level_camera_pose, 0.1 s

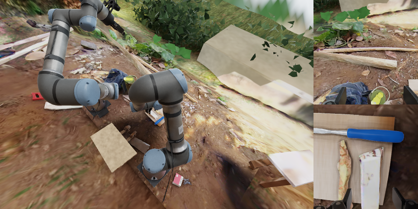R -38 1174 642, -5 100 -8, -65 -9 -76, 66. L -242 653 954, 35 87 33, 70 -1 -71, 87. Camera 1264, 0 86 51, 100 0 0
R490793410495600492435491424066 L440663489535587533570499429087

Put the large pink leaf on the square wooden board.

R490793411495600492435491424066
